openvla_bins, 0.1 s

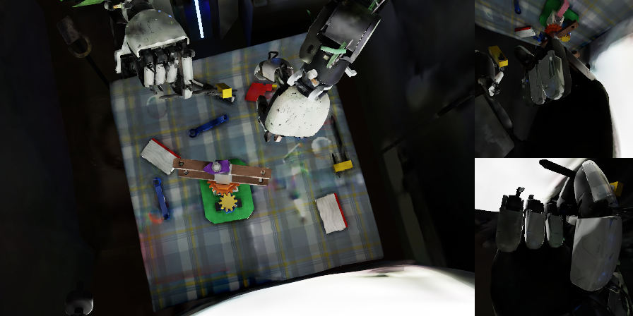R -92 -116 916, 71 52 48, -31 -38 87, 0, tips 40 86 67, 40 59 73, 22 77 8, 37 76 -6, 51 75 -20. L 42 -121 902, -80 -24 55, 2 90 43, 29, tips 45 -97 68, 42 -41 69, 27 -70 9, 41 -69 -5, 55 -66 -17. Camera 1104, 0 -20 -98

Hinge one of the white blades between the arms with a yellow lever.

128 128 128 128 128 128 0 128 128 128 128 128 128 128 128 128 128 128 128 128 128 128 124 129 128 128 128 128 95 128 128 128 128 128 128 128 128 128 128 128 128 128 128 128
